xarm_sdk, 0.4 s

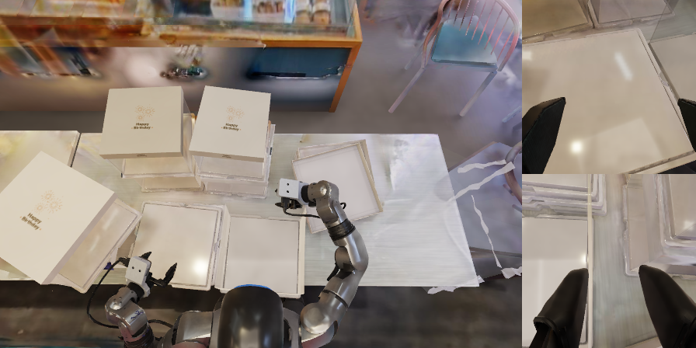R 348 -61 213, 13 72 -68, 99 -7 11, 36. L 165 274 191, 76 -34 -56, -36 -93 7, 82. Camera 59 -10 1056, 40 0 -92, 0 -100 0
right.set_servo_cartesian([347.9, -61.0, 213.1, 170.7, -46.6, 92.7])
right.set_gripper_position(376)
left.set_servo_cartesian([164.7, 273.7, 191.4, 173.2, -55.6, -15.8])
left.set_gripper_position(850)

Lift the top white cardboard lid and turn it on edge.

right.set_servo_cartesian([362.7, -163.2, 209.2, 160.7, -28.3, 98.4])
right.set_gripper_position(385)
